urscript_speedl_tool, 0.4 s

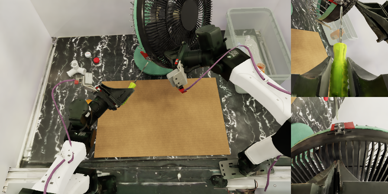R 45 642 542, -85 45 27, -41 -89 20, 0. L -99 695 430, 63 -6 77, 39 -84 -38, 23. Camera 942, -4 86 50, 100 5 0

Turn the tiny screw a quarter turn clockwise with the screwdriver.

speedl(in_tool([0.000, 0.000, 0.000, 0.00, 0.00, 0.00]), a=5) # right
rq_move(255) # right
speedl(in_tool([0.003, 0.002, 0.005, 0.00, 0.00, 0.00]), a=5) # left
rq_move(255) # left
